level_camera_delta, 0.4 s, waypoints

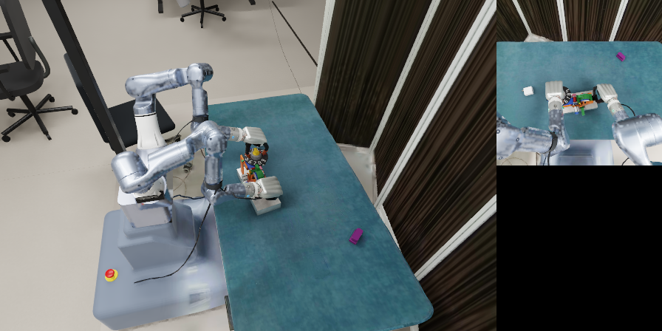R 57 1000 757, -26 70 66, 93 1 36, 0, tips -16 102 94, -37 108 127, -34 77 77, -48 82 64, -65 80 58. L 28 972 932, 6 98 -16, 94 0 35, 59, tips -4 89 127, 11 135 149, 13 82 71, 32 78 72, 49 80 66. Camera 1142, -1 75 67, 100 1 0

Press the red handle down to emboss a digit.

R500507497499500499499t500500501i500499500m500500500 L501499500500500500507
